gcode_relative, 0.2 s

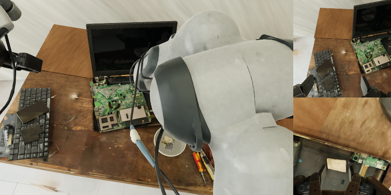R 538 -103 16, 0 0 -100, -87 -49 0, 51. L 345 287 386, 48 -1 -88, 0 -100 1, 89. Camera 4 -22 845, 55 0 -83, 11 -99 8

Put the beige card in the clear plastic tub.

T1 G91 G1 X0.1 Y0.2 Z-2.2 A0.0 B0.0 C0.0 S49.9
